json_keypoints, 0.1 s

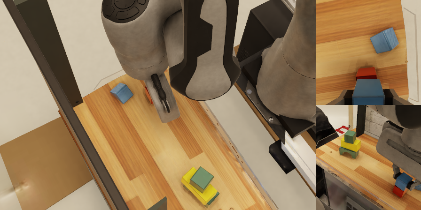R 236 -132 53, -14 3 -99, -16 -99 0, 29. Camera 432 216 851, -20 -35 -91, -87 50 0
{"arm": {"points": [253.2, -135.6, 172.2, 239.9, -108.4, 53.5, 232.2, -156.6, 53.4]}}

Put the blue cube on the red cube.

{"arm": {"points": [252.8, -133.7, 177.0, 240.1, -108.1, 58.3, 232.8, -153.0, 58.1]}}
